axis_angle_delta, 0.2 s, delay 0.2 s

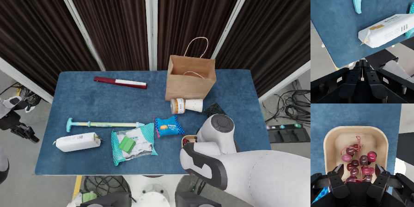R 308 -231 52, -8 0 -100, -100 1 8, 66. L 332 505 150, -42 -38 -82, -11 -88 46, 1. Camera 182 -27 874, 40 1 -91, 0 -100 -1

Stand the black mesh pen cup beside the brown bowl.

right position: 0.0 0.1 1.5; rotation: -0.23 0.04 -0.97 0.1; gripper: 6.6
left position: 0.0 0.0 0.0; gripper: 0.0
